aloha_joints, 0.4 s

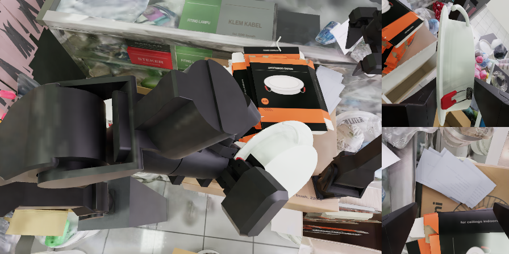R joints -15 103 95 -83 0 81, 315 -394 154, -2 0 -100, -99 11 2, 86. L joints -85 76 98 -64 5 -35, 12 -26 352, -3 -74 -67, -79 -40 47, 32. Camera -53 57 684, 36 -1 -93, -7 -100 -2
[-1.486, 1.323, 1.702, -1.121, 0.094, -0.606, 0.37, -0.259, 1.803, 1.661, -1.452, 0.005, 1.420, 1.00]

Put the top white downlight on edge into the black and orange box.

[-1.427, 1.364, 1.711, -1.137, 0.148, -0.241, 0.25, -0.259, 1.803, 1.661, -1.452, 0.005, 1.420, 1.00]
